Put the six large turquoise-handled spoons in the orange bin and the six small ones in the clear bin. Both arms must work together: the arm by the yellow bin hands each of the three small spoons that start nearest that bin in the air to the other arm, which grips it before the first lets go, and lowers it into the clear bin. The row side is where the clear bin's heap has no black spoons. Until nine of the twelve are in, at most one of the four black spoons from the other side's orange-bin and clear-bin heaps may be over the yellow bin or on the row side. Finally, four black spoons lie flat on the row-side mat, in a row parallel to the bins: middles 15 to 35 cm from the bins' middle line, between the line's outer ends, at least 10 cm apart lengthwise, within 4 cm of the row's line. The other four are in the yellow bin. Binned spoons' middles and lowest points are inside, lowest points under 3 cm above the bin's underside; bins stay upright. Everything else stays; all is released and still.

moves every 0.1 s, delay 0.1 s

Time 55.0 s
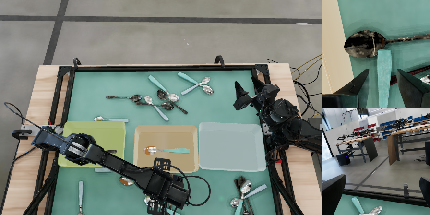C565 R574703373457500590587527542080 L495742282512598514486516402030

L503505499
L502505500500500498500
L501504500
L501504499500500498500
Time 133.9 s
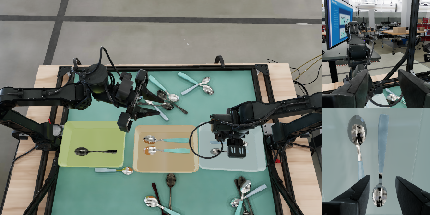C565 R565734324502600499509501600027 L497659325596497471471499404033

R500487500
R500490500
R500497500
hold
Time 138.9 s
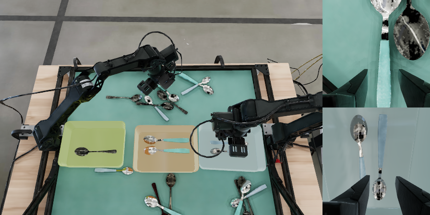C565 R564731324501600499509501600027 L493745394515598510430517431033

L501505500
L500505500501500501500
L500503500
L500503500
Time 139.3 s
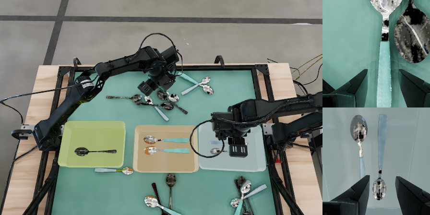C565 R564731324501600499509501600027 L493747394514598511430517431033

L500503500
L500504500
L500504500
L500503500
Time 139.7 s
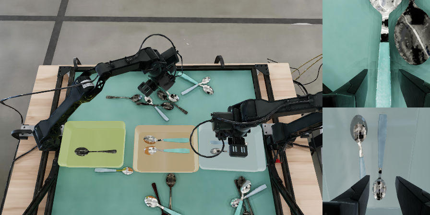C565 R564731324501600499509501600027 L493748394514598511430518431033

L500504500
L500504500
L500504500
L499505500
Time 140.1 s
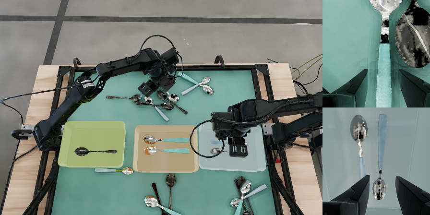C565 R564731324501600499509501600027 L493750394514598511430518431033

L500504500
hold
hold
hold
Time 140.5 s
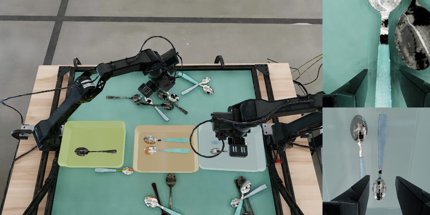C565 R564731324501600499509501600027 L493750394514598511430518431033

hold
L500500500501500500467
L500500500500500500467
L500500500500500500480
L500499501500500500486
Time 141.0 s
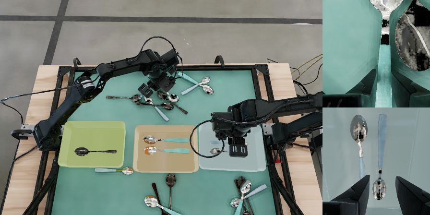C565 R564731324501600499509501600027 L493751394514598511430518431014

L500500500500500500486
L500499500500500500486
L500494500
L500489500
L499486499
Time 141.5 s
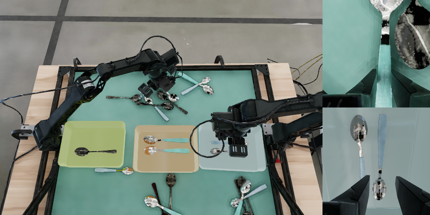C565 R564731324501600499509501600027 L493749394514598511430517431014

L499487499
L498487499
L497486499
L496486497499493499490
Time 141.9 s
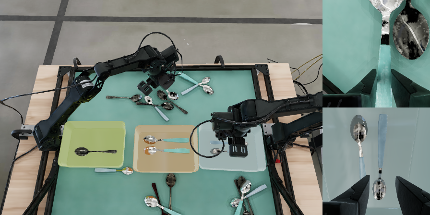C565 R564731324501600499509501600027 L492744394514598511430517431014

L496486497498485498490
L496486498498481498490
L496486498498481498490
L496486498497482498490
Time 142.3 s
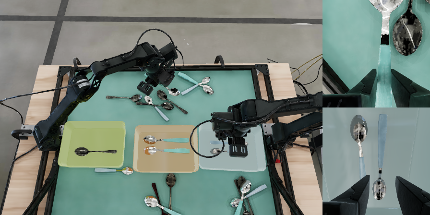C565 R564731324501600499509501600027 L491738393513598512448517416014

L496486498497482497490
L496486498498482497490
L496486498498482498490
L497491499498489499490
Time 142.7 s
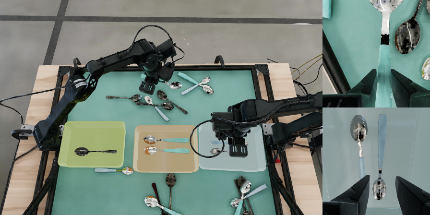C565 R564731324501600499509501600027 L489733392514598512471516406014

L499497500499496499490
hold
hold
hold
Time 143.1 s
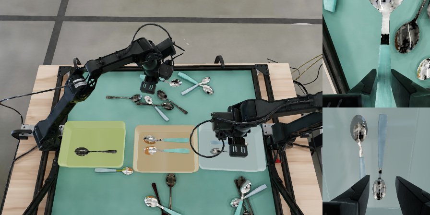C565 R564731324501600499509501600027 L489732392514598512475515404014

hold
L502499496
L507499484499499500490
L513499467498498500490
L517499450497496501490
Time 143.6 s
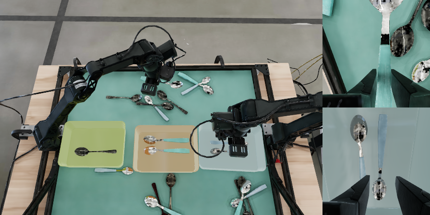C565 R564731324501600499509501600027 L491732386513598511476514404014

L518499437496495501490
L516498427496494502490
L513498421496493502490
L507498416496493503490
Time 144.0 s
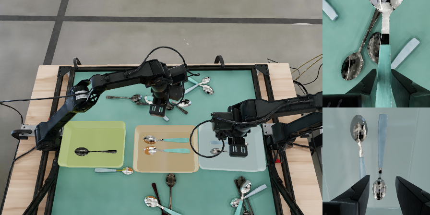C565 R564731324501600499509501600027 L498731357510599507483509402014

L501498416496493503490
L496498419497493503490
L492498426498493503490
L488499435499494503490
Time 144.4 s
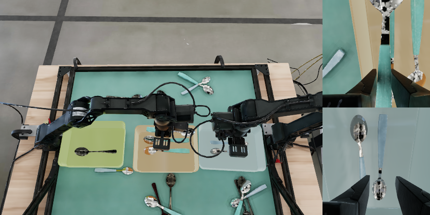C565 R564731324501600499509501600027 L497730325506600505492506400014

L487499448499495502490
L489499462499496502490
L493499478500497501490
L497499492
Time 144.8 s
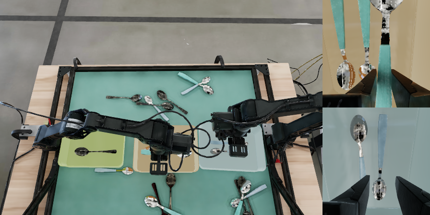C565 R564731324501600499509501600027 L492730308503600505498505400014

hold
hold
hold
hold
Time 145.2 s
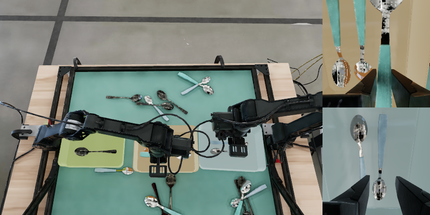C565 R564731324501600499509501600027 L492730308503600505499505400014

L501512499
L504539499
L502560500
L499553500
L499525500
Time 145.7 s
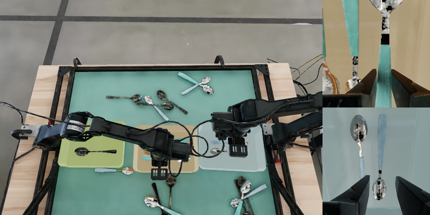C565 R564731324501600499509501600027 L493748308504600505499505400014

L500505500
hold
hold
hold
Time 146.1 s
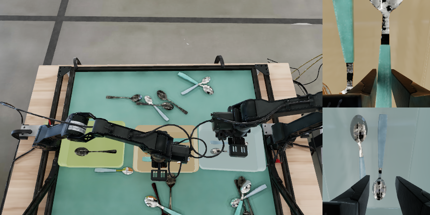C565 R564731324501600499509501600027 L493749308503600505498505400014

hold
L500500500500500500514
L500500500500500500513
L500500500500500500511
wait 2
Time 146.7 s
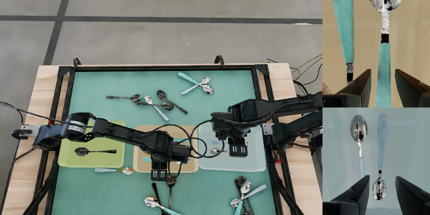C565 R564731324501600499509501600027 L493749308503600505498505400026

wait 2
L500494500
L500488500
L500490500
L499491500
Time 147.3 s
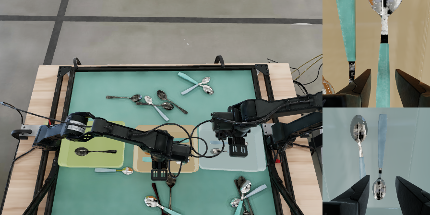C565 R564731324501600499509501600027 L492746308503600505498505400026

L499488500
L500490500
L500490501500501501500
L499488501500502501500
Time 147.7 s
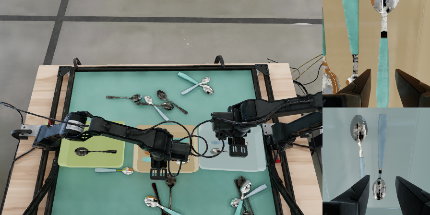C565 R564731324501600499509501600027 L493742308504600505498505400026

L499491500
L499491500500502500500
L501487500500503499500
L500491500
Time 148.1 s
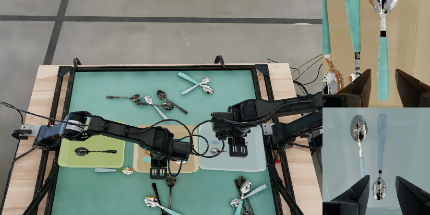C565 R564731324501600499509501600027 L493737308504600505495505400026

L500490500500502500500
L499488500500503501500
L500490500
L499491501500502500500
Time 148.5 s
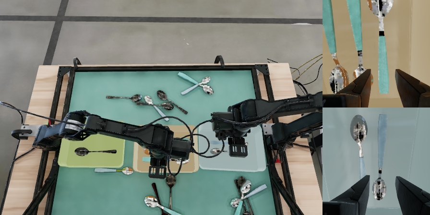C565 R564731324501600499509501600027 L492733308503600505491505401026

L500489501500502500500
L500491500
L500497500
hold
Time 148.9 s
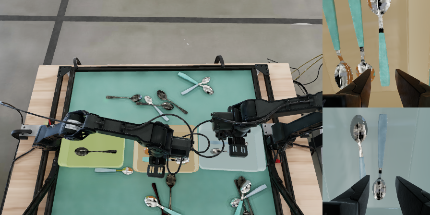C565 R564731324501600499509501600027 L492730308503600505489505401026

hold
hold
hold
L500501510
L499501534
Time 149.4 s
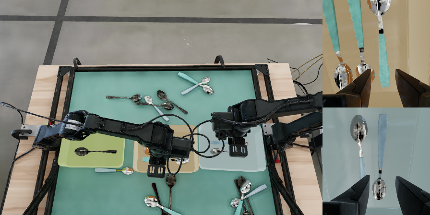C565 R564731324501600499509501600027 L492731309503600505490505401026

L496503565
L489505589
L479506600
L469506598499501500500
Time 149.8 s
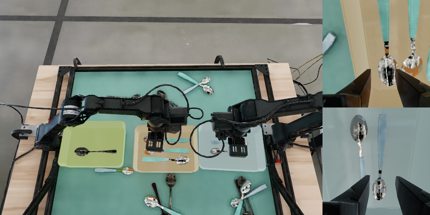C565 R564731324501600499509501600027 L488732341502600504490504401026

L462507587
L464505566
L476503540
L490501515
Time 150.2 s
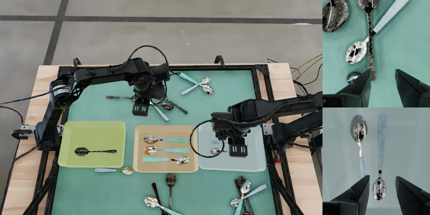C565 R564731324501600499509501600027 L475734369502600502489503401026

L499500503
hold
hold
hold
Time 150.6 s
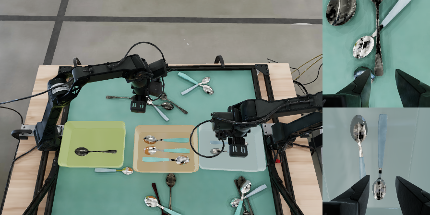C565 R564731324501600499509501600027 L475734370502600502489503401026

hold
L500506500500499500491
L500512501500499500491
L501513501500499500494
L501512501
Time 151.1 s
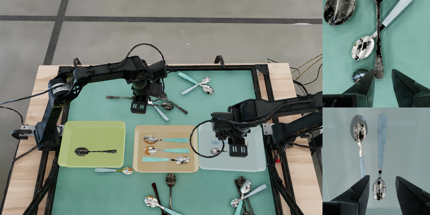C565 R564731324501600499509501600027 L475738370502600502490503401018

L500512501
L500510501
L500510500
L501510501
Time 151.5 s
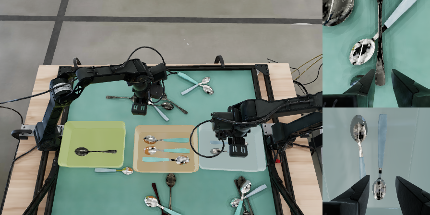C565 R564731324501600499509501600027 L475742370503600502490503401018

L500510501
L500508501
L500507500
L500507500500499500500
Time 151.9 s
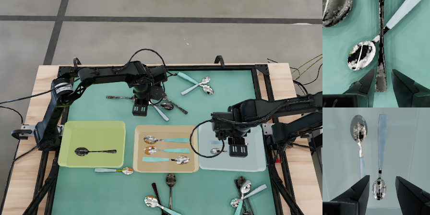C565 R564731324501600499509501600027 L475745370503600502490503401018

L500506500
L500505500
L500505500
L500505500
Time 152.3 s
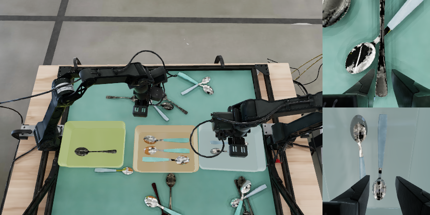C565 R564731324501600499509501600027 L475747370503600502491503400018

L500504500
L501503500
L501504500
L500504500
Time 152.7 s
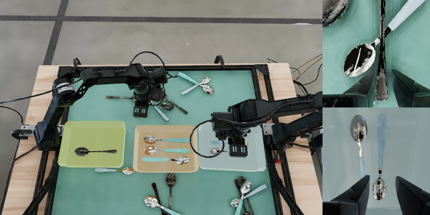C565 R564731324501600499509501600027 L475749370502600502491503400018

L499505501
L500504500
L500504499
L500504500
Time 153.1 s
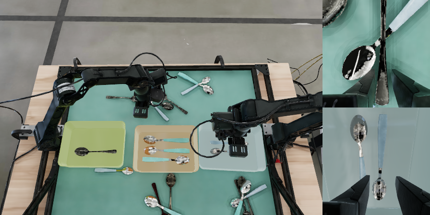C565 R564731324501600499509501600027 L475750370502600502491503400018

L500505500
L500504500
L500503500
hold
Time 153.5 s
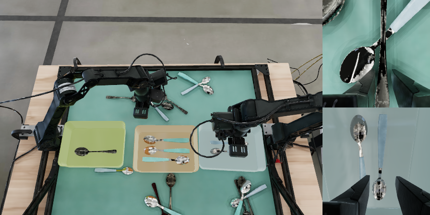C565 R564731324501600499509501600027 L475751370503600503491503400018

hold
hold
hold
hold
L500501500500499500482
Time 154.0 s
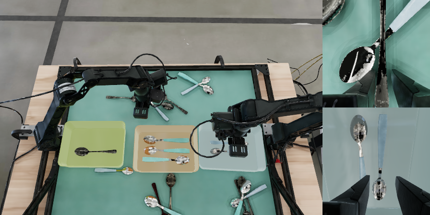C565 R564731324501600499509501600027 L475751370503600503491503400018

L500501500499499500482
L500501500500500500490
L500500500500500500490
L500500500500500501490
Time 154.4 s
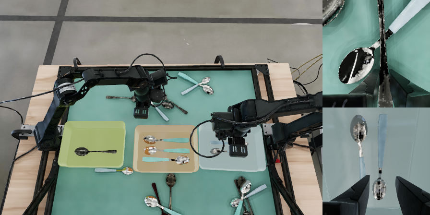C565 R564731324501600499509501600027 L475751370503600502491502400011

L500495500
L499490500
L499485500
L501483501
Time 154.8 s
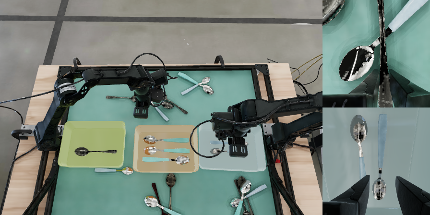C565 R564731324501600499509501600027 L475749370501600502491502400011

L501483501
L500484500
L500484500
L500484500
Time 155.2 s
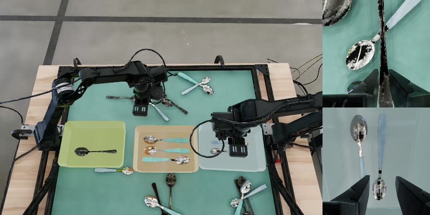C565 R564731324501600499509501600027 L475743370502600502491502400011

L500489500
L500495500
L501498500
L501498500
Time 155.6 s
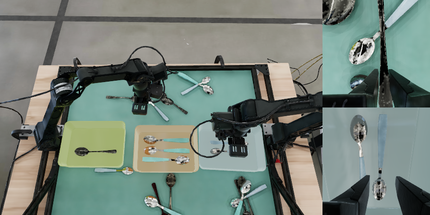C565 R564731324501600499509501600027 L475741370502600502491502400011

L501498501
hold
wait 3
L499498498
L495494492
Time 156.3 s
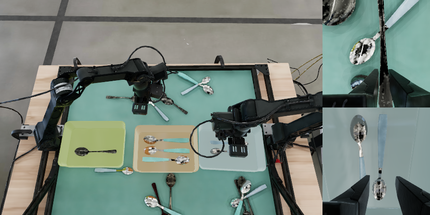C565 R564731324501600499509501600027 L475741370502600502491502400011

L488489485501499500490
L481486477
L475484472502499500490
L468484468502498500490
